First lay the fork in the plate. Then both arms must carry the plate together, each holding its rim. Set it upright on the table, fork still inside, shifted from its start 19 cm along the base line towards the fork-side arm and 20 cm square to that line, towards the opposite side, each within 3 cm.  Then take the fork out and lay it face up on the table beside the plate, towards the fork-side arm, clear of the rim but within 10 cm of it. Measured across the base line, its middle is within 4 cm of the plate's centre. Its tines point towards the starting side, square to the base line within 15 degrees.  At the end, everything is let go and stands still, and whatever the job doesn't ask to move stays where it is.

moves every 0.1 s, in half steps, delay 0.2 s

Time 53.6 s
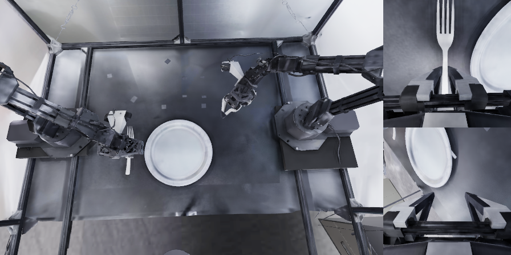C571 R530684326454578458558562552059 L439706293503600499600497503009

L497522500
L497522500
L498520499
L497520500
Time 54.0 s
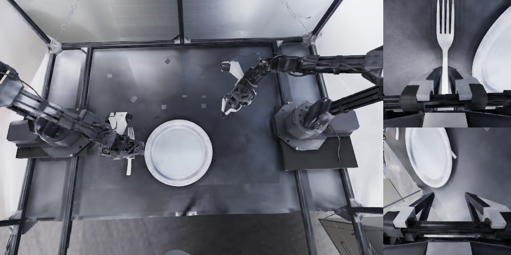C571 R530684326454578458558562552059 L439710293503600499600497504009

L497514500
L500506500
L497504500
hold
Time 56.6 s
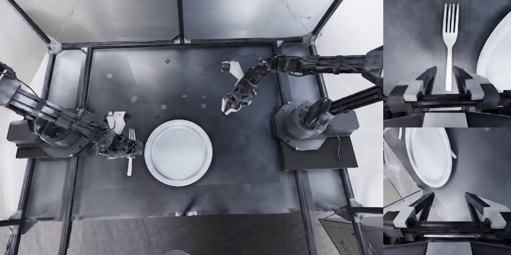C571 R530684326454578458558562552059 L436706293500600500600500503034

L480412496498498496516
L481426494498498496509
L495454496498498496505
L504472495498500493500
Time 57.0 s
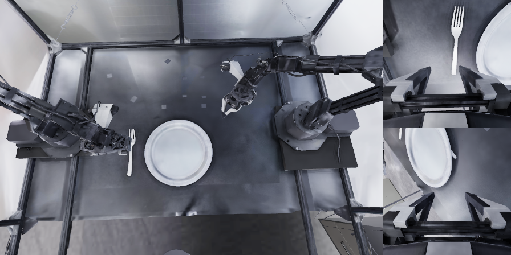C571 R530684326454578458558562552059 L430690293499600500600501503057

L511484496498500493500
L511486496
L511488496
L511490496
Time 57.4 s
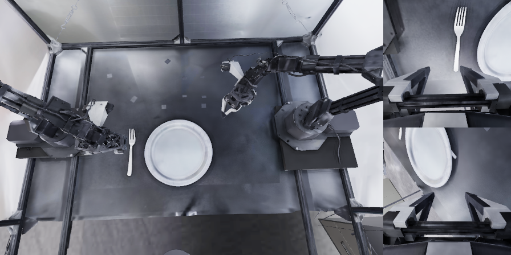C571 R530684325454578458558562552059 L429687293500600500600500503058

L513490498
L511490499
L511490499
L510490498
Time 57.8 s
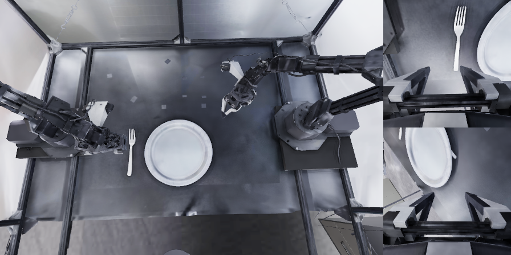C571 R530684325454578458558562552059 L429687293500600500600500502058

L511490496
L511490496
L511490499
L511490499
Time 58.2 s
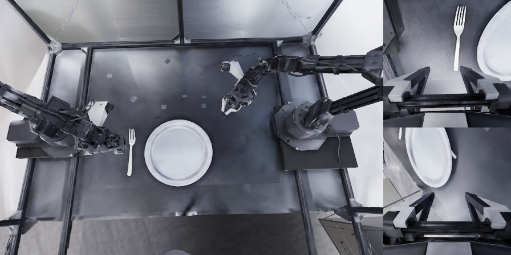C571 R530684325454578458558562552059 L429687293500600500600500502058

L511490499
L510490498
L511490496
L511490499
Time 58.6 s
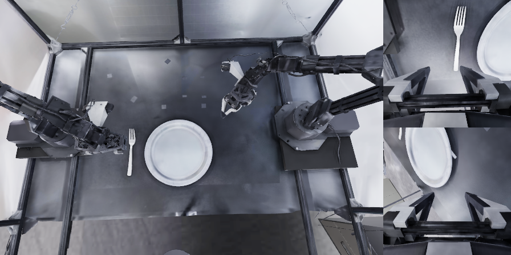C571 R530684325454578458558562552059 L429687293500600500600500502058

L511490499
L513490498
L510490498
L510490498
L511490499
L511490499
L511490499
L510490498
L511490499
L510492498
L510492498
L510492498
L511492496
L510492498
L510492498
L510492498
L510492498
done
